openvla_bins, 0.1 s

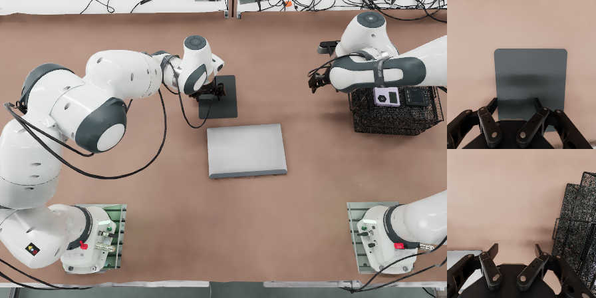R 388 -223 1023, 1 33 94, 100 -4 1, 88. L -64 -213 1152, 7 33 94, 100 -3 -7, 88. Camera 1022, -1 -32 -95

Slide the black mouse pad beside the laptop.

128 128 128 128 128 128 255 131 127 128 129 127 127 255
